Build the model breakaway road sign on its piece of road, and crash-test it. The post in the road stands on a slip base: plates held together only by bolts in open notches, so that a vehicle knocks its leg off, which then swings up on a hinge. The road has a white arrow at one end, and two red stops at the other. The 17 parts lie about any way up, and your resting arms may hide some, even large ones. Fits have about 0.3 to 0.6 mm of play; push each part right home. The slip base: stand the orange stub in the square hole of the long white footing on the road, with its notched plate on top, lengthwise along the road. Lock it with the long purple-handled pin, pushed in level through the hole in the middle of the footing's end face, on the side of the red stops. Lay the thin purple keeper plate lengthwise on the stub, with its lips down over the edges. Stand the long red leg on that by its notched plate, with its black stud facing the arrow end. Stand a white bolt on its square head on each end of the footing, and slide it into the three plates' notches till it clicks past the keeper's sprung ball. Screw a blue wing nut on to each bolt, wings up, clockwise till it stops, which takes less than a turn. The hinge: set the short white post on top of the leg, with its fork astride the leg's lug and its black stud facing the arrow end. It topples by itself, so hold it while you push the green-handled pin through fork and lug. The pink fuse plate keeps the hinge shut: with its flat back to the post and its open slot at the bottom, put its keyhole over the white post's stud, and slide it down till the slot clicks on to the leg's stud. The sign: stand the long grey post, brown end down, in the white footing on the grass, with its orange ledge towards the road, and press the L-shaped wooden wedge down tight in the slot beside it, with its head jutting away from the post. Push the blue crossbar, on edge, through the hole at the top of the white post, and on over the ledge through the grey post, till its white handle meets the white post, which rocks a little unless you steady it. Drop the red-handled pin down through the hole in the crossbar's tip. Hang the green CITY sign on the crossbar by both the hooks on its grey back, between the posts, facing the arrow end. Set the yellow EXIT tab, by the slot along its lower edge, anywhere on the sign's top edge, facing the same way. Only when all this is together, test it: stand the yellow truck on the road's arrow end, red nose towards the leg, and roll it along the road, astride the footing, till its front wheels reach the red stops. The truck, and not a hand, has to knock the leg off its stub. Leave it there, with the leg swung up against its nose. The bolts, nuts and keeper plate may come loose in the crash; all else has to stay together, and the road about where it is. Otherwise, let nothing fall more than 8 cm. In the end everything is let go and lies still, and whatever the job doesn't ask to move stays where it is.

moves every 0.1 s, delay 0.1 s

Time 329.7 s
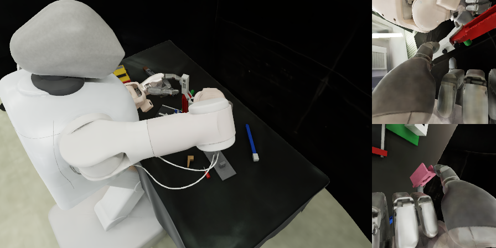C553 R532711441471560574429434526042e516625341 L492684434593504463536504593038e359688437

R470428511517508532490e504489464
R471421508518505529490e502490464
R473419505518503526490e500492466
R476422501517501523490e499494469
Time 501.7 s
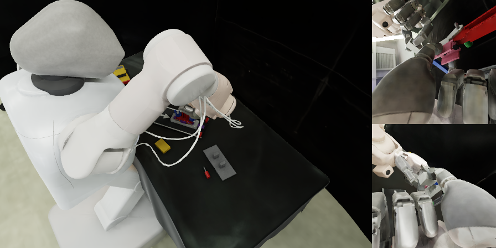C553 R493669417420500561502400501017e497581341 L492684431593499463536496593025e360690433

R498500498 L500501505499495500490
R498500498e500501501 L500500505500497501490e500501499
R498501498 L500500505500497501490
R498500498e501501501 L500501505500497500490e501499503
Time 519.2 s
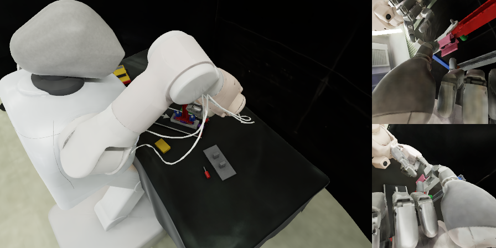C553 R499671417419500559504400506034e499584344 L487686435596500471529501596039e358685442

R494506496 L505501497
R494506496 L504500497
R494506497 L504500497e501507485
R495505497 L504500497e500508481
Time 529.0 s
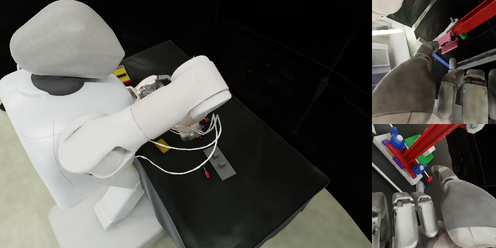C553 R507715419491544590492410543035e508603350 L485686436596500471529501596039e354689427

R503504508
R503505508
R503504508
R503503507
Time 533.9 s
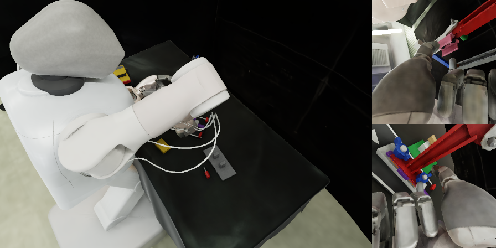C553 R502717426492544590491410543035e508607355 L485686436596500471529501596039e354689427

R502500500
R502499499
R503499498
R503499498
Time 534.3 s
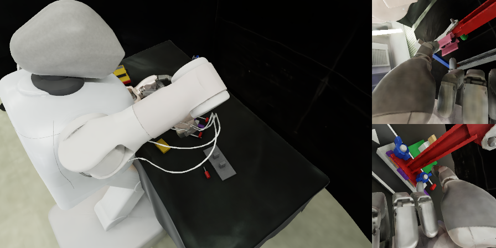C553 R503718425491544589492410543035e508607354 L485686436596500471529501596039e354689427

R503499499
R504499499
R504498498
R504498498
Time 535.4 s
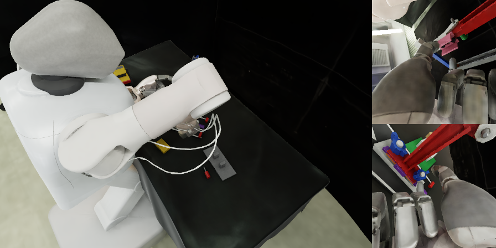C553 R505717424491544589492410543035e508606353 L485685436596500471529501596039e353688429

L476495508e481474539
L480497507501500501500e485477531
L491499503e493489513
L498500501
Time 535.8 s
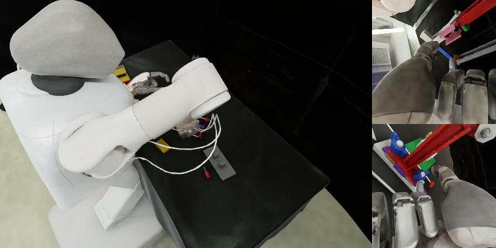C553 R505717424491544589492410543035e508606353 L477684438595499470530501595039e347681440

hold
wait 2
L504525496498502508500e504500504
L509580487493508525500e512500513
L502618483492511537500e518498520
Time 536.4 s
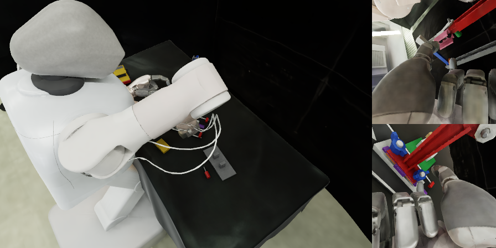C553 R505717424491544589492410543035e508606353 L478694437594509467532508594039e348680441

L493594489496508530500e514498516
L495538497499503513500e506499507
L499506500
hold
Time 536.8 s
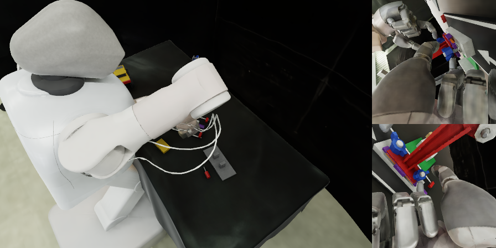C553 R505717424491544589492410543035e508606353 L477724433583537458535525590039e353680447

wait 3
L501500500
L502500499
L503500499
L503500499
L503500499
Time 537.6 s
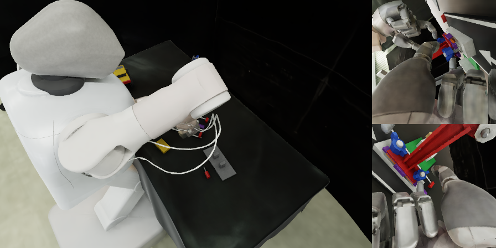C553 R505717424491544589492410543035e508606353 L478724433583537458535525590039e354680447

L503500498
L504500498
L504500499e501504494
L502500499e499503494
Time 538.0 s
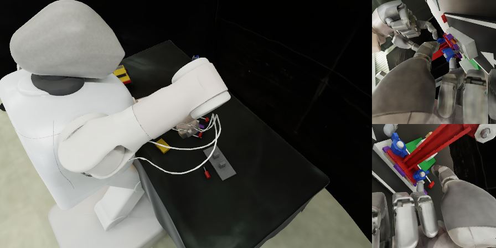C553 R505717424491544589492410543035e508606353 L479724432583537458535525590039e354681446

hold
hold
hold
R505496500
R509492500499499499500
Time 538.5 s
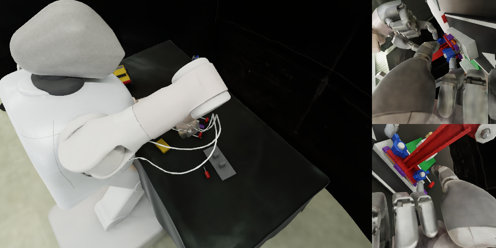C553 R505716424491544589492410543035e508605353 L479724432583537458535525590039e354681445

R511491500
R507495500
R508501500499500499500
R511506500498499499500
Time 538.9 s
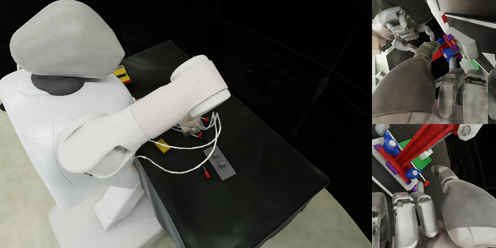C553 R509714424490544589490411544035e508603352 L479724432583537458535525590039e354682445

R511508500
R511508500499499499500
R511507500498499498500
R510506500
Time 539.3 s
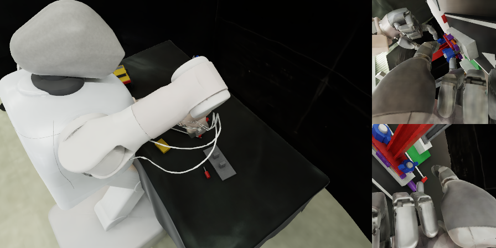C553 R514717424490547588488412545035e508605353 L479724432583537458535525590039e354682445

R509508500499499499500
R507510500
R506510500
R506509500499499499500
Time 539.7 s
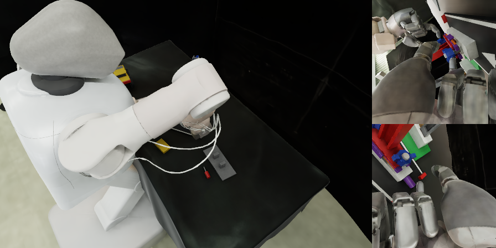C553 R518720424490548587487412546035e508607354 L479724432583537458535525590039e354682445

R505508500
R503505500
R502505500
R502506500
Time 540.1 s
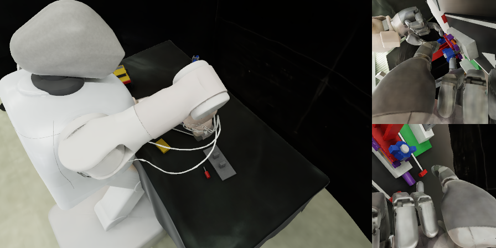C553 R520723424490549587486413547035e509610355 L479724432583537458535525590039e354682445

R502507500
R502506500
R501505500499499500500
R501504501
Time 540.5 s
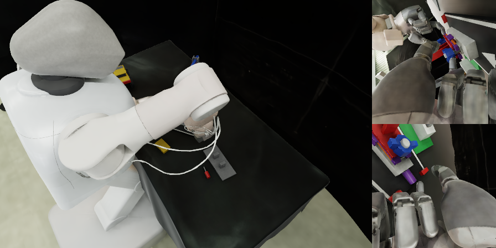C553 R521726424489549587485413547035e509612356 L479724432583537458535525590039e354682445

R501504501
R501504500
R501504500
R500504500
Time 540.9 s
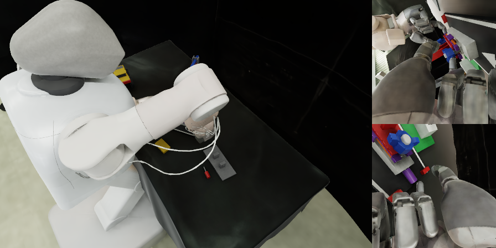C553 R521727425489549586485413548035e509613357 L479724432583537458535525590039e354682445

R500504500
R501503500
R499501501
R497500501
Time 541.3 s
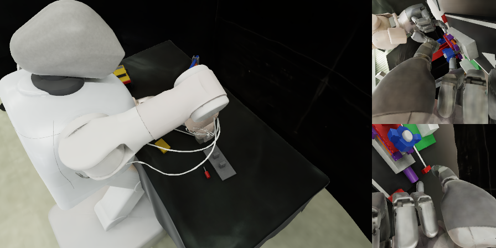C553 R521729425489549586485413548035e509614357 L479724432583537458535525590039e354682445

R497500501
R497500501
R497500501
hold
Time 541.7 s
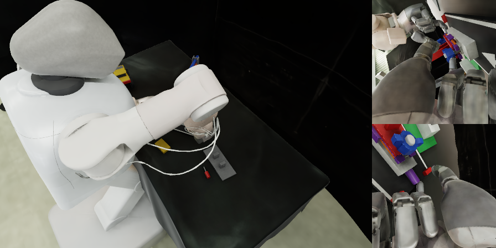C553 R520729425489549586485413548035e509614357 L479724432583537458535525590039e354682445

R498500501
R498500501
R498500501
hold
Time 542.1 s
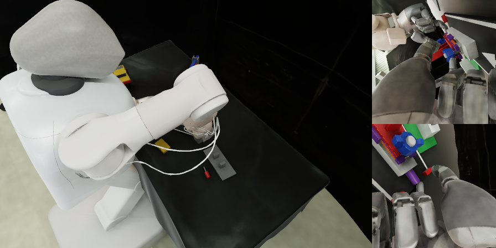C553 R520729425489550586485414548035e509614357 L479724432583537458535525590039e354681445

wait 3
R501500500 L499500501
R502500500 L497500501
R503500499 L496500502
R503500498 L496499502
R504500498 L497499502
R505500498 L497500502
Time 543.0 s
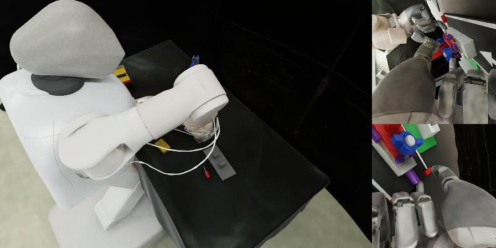C553 R520728425488549586485413548035e509614357 L478724432582537457535525590039e353681445

R504500499 L498500501
R502500499
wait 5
R501500499e500500500
R503500497499499498500e501499499
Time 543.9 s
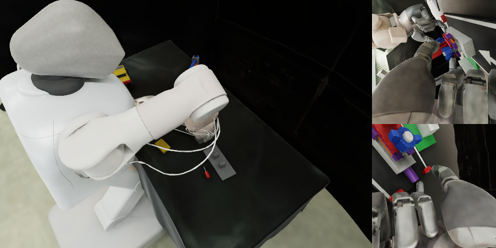C553 R521729424489549586485413548035e509614357 L477724433583537458535525590039e353680445

R506499494499498497500e502499496
R509499491499497496500e502498494
R512499488498496495500e503497492
R514499485497495495500e504496490
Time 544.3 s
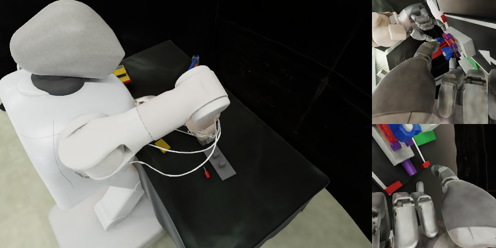C553 R524728422488551585479415548035e510613355 L477724433583537458535525590039e353680445

R516498481497495494500e504496488
R517498479496494493500e504495487
R518497477496493492500e504495485
R519497474496493492500e505495483
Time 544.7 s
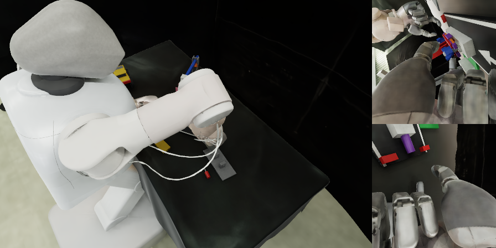C553 R531727414485557581466420550035e512612350 L477724433583537458535525590039e353680445

R520497473495492491500e505495482
R519497471494492490500e504495481
R518497469495492490500e504495479
R518497467495491491500e504495477
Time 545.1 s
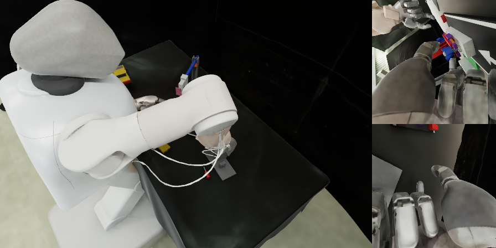C553 R539726402484565574449430550035e514609342 L477724433583537458535525590039e353680445

R517497467494490491500e503495477
R515497466494490490500e502496476
R513498466494490490500e502497475
R511498466495490490500e501497475
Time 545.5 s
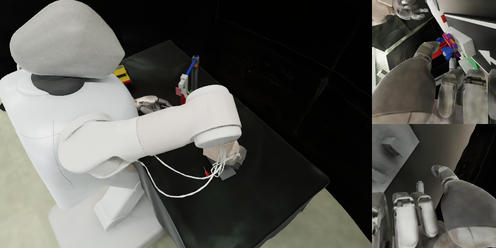C553 R546725387483574566431443546035e515608331 L477724433583537458535525590039e353680445

R508498467495489491500e500498474
R506498470495489491500e499499474
R504499470495489491500e498500474
R501500472496489491500e498501474
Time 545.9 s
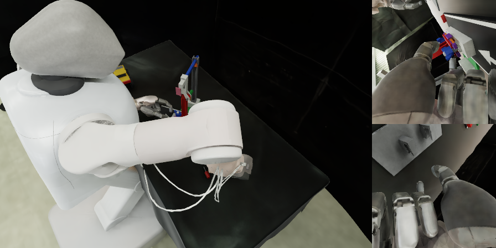C553 R549724374483581557417458536035e515607320 L477724433583537458535525590039e353680445

R498500474497489492500e497502474
R496501476497489492500e496502474
R494501479498489492500e495503475
R491501482499489493500e495504476
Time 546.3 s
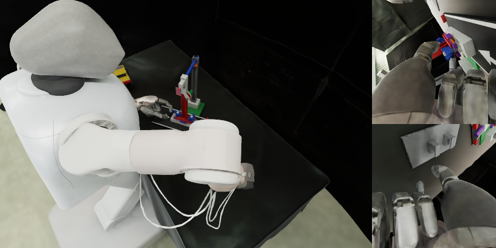C553 R547724363485585550407471522035e513608309 L477724433583537458535525590039e353680445

R489501484499488493500e494505477
R488502487499489493500e494505478
R487502490500490494500e494506479
R485501492501489494500e493507480
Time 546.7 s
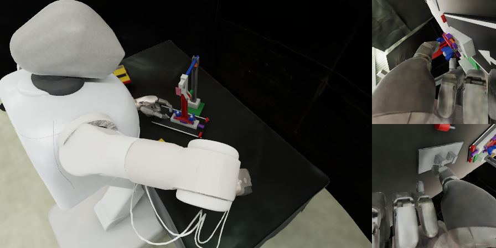C553 R542725357485588546402481505035e511610300 L477724433583537458535525590039e353680445

R484501494502490494500e493507482
R484501497502491495500e494507483
R483501499502491495500e493507484
R484500499503491495500e494507485
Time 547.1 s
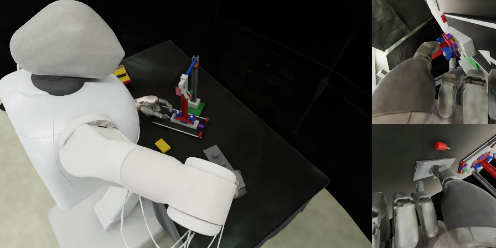C553 R535725355485588545401490488035e508613292 L477724433583537458535525590039e353680445

R485500500503492496500e494507487
R485499502503493496500e495507489
R486499502502494497500e495506490
R488500502502494497500e496506492
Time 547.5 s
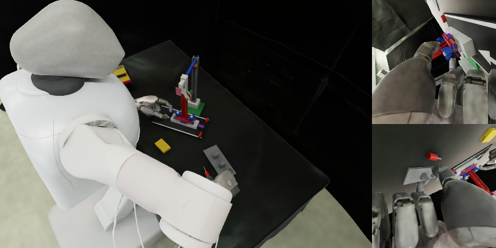C553 R528725355485587547403497476035e506616287 L477724433583537458535525590039e353680445

R490500502502495498500e497505494
R492499502502497498500e497504495
R494499502502498499500e498503496
R497500501e499502498
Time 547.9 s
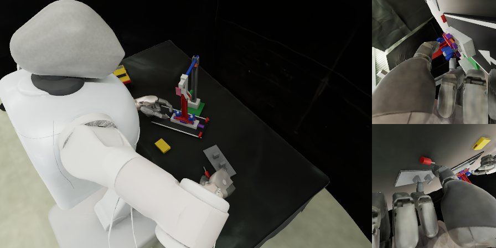C553 R524725356485586548405501470035e504617284 L477724433583537458535525590039e353680445

Re500501499
hold
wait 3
R498505503500499499493
R497510505500499499493
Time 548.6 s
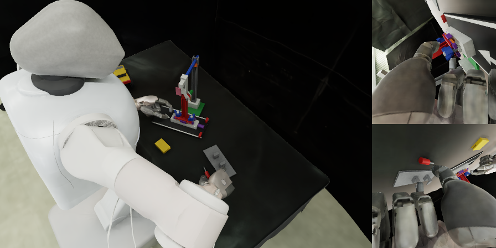C553 R523725356485586549405501469034e504619283 L477724433583537458535525590039e353680445

R498512505
R498513505e488525483
R497513505e489525484
R498512504
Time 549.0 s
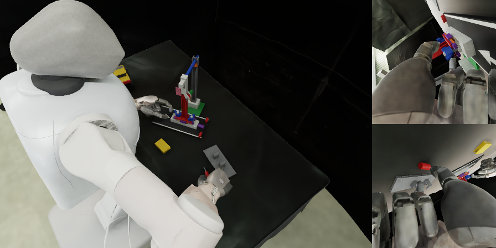C553 R522730359485586549405502468030e502626280 L477724433583537458535525590039e353680445

R497511503
R498506502
R499506502
R500507504
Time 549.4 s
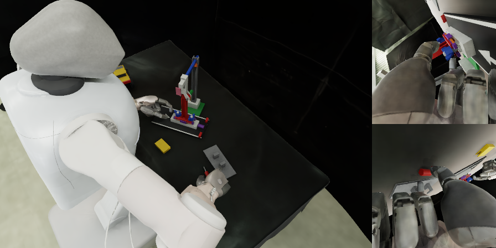C553 R522734361485586549405501468030e504629282 L477724433583537458535525590039e353680445

R498507504e502507503
R499506503e500507500
R499506502
R499504502
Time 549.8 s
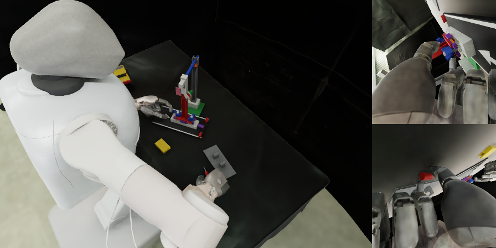C553 R521736362485586549405501468030e505631284 L477724433583537458535525590039e353680445

R500501500500501501481
R500501500500501501481e497502496
R501501500500500500495
hold
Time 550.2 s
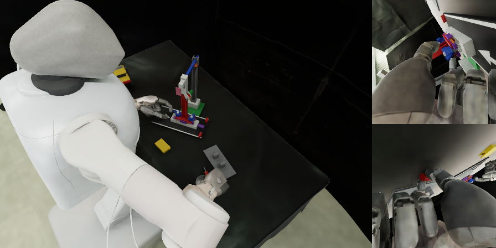C553 R521737363485586549405501469011e506632285 L477724433583537458535525590039e353680445

hold
hold
R500500500500500500491
R500499500500500500491
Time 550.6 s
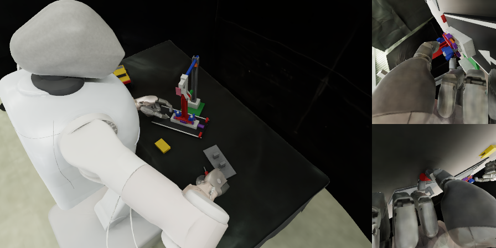C553 R521737363485586549405501469011e506632284 L477724433583537458535525590039e353680445

R500498499500500500492
R500496500
R500491500
R500487500
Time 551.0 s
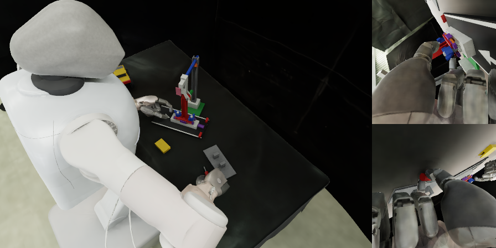C553 R521736362485586549405501469011e504632283 L477724433583537458535525590039e353680445

R501485500
R501489501e485503483
R501495501
hold
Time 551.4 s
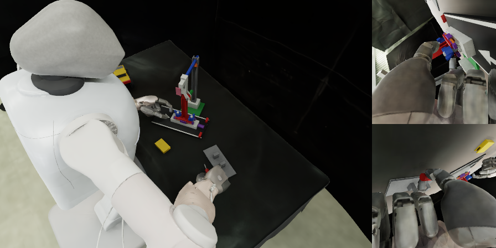C553 R521731363485586549405501469011e499632276 L477724433583537458535525590039e353680445

hold
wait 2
R503496507500497497492e503499503
R511483525501487491492e511495511
R520466546501475482492e519488522
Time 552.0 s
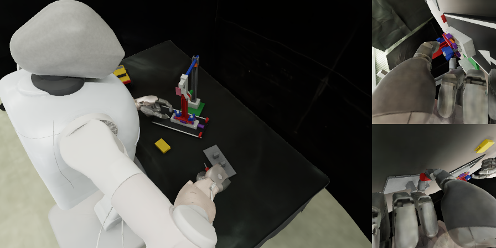C553 R522729365486586549407505464011e500631278 L477724433583537458535525590039e353680445

R525450563501466473492e524481532
R524439572499460467492e525474539
R520432573496459462492e522466544
R516428570493461459492e516460546
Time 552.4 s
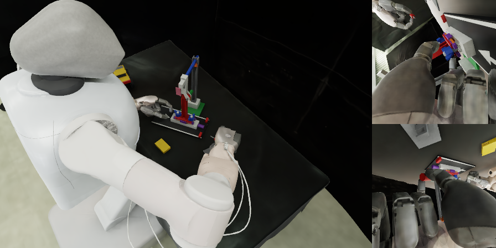C553 R532707392500590543447536423011e509622291 L477724433583537458535525590039e353680445

R513426565491464458492e509457545
R509430556491470460492e502459541
R505437547492477465492e497463535
R503451534493484473492e494471526
